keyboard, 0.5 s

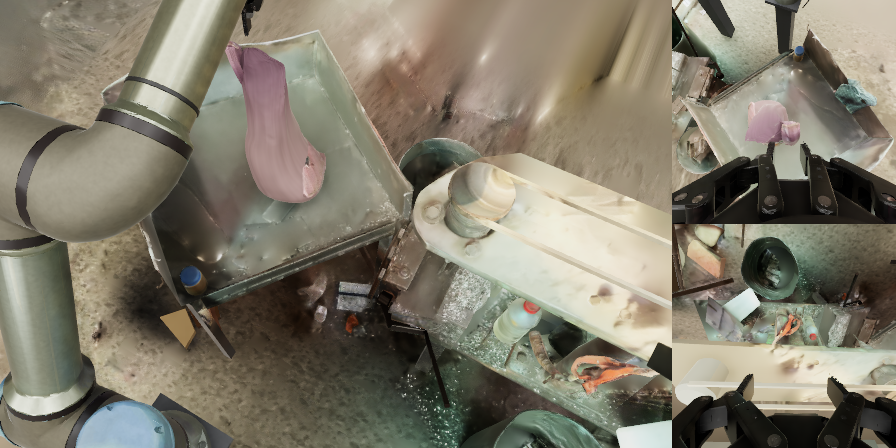R 397 563 118, 23 87 43, -88 0 47, 88. L -169 599 710, -2 99 -16, -98 1 19, 34. Camera 991, 0 88 48, 100 0 0

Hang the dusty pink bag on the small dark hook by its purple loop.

L> f23 s4 e1 x1
